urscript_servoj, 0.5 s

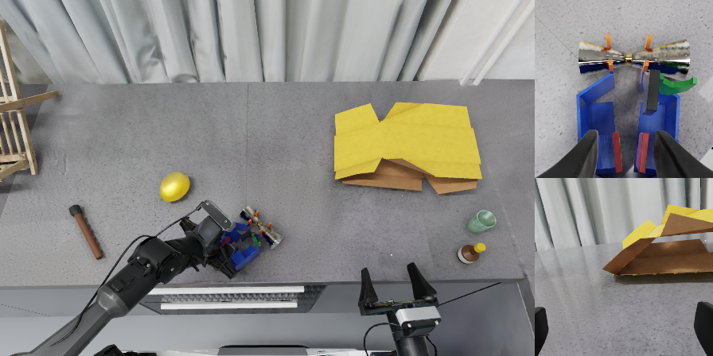R joints 7 -1 3 2 3 7, 185 -268 105, 99 12 -2, 11 -98 -13, 100. L joints -38 73 -53 -9 40 13, 255 79 98, 40 -41 -82, -71 -70 0, 36. Camera 6 -14 864, 47 0 -88, 0 -100 0
servoj([0.1136, -0.0184, 0.0511, 0.0386, 0.0519, 0.1146]) # right
rq_move(0) # right
servoj([-0.6570, 1.2824, -0.9313, -0.1536, 0.6959, 0.2286]) # left
rq_move(164) # left

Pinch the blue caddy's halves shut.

servoj([-0.6688, 1.2902, -0.9459, -0.1754, 0.6745, 0.2341]) # left
rq_move(181) # left
